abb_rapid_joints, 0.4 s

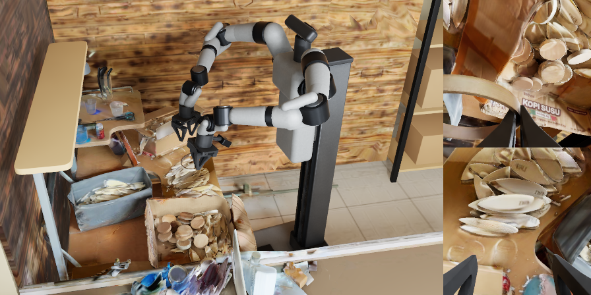R joints -61 55 -66 -124 -18 23 -75, 406 -94 198, 7 5 -100, 82 57 9, 59. L joints -71 59 -68 -111 -33 -28 -67, 434 150 226, 23 4 -97, -25 97 -2, 4. Camera 838 1498 1267, -28 -78 -56, -94 34 0
T_ROB_R: MoveAbsJ [-61.1,55.2,-65.9,-123.5,-18.2,22.9,-75.2], vmax, fine, tool0;
T_ROB_R: g_MoveTo 59.3;
T_ROB_L: MoveAbsJ [-70.6,58.7,-68.0,-110.7,-33.4,-27.8,-67.0], vmax, fine, tool0;
T_ROB_L: g_MoveTo 3.6;

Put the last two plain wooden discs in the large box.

T_ROB_R: MoveAbsJ [-61.2,73.2,-62.3,-121.2,-11.8,7.7,-73.5], vmax, fine, tool0;
T_ROB_R: g_MoveTo 59.8;
T_ROB_L: MoveAbsJ [-68.2,39.3,-69.6,-109.1,-37.5,-13.5,-74.6], vmax, fine, tool0;
T_ROB_L: g_MoveTo 0.0;
